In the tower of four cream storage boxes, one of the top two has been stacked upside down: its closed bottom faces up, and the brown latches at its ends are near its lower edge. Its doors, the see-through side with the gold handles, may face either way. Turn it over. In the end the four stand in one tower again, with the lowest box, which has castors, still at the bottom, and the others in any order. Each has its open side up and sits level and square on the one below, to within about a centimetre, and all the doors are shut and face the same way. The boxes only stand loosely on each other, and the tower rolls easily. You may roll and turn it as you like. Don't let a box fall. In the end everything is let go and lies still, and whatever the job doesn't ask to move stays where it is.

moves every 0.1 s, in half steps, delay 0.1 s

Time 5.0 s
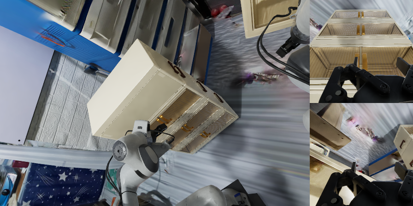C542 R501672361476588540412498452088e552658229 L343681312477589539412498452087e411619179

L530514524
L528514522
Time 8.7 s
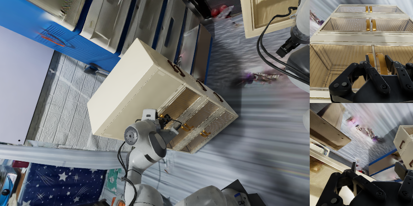C542 R501672361476588540412498452088e552658229 L344691327479589540413501450041e403607195

L494492498
L496496499
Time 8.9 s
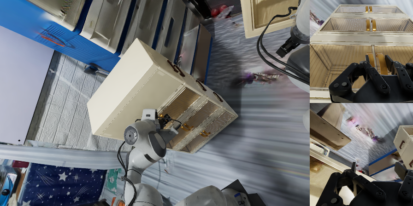C542 R501672361476588540412498452088e552658229 L344691327479589540413501450041e403607196

L496500499499498502490
L494498498500496503490
L493498499500492503490
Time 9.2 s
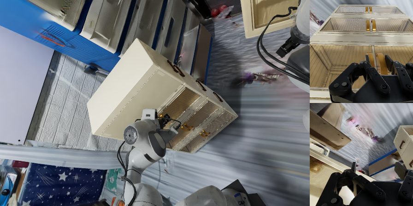C542 R501672361476588540412498452088e552658229 L344691327478589539413501450041e404607196

L493498499500488503490
L492498501499484502490
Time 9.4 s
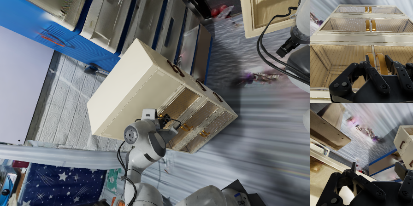C542 R501672361476588540412498452088e552658229 L343691327477589539414500449041e404607196

L489500501500480500490
L488500503500476500490
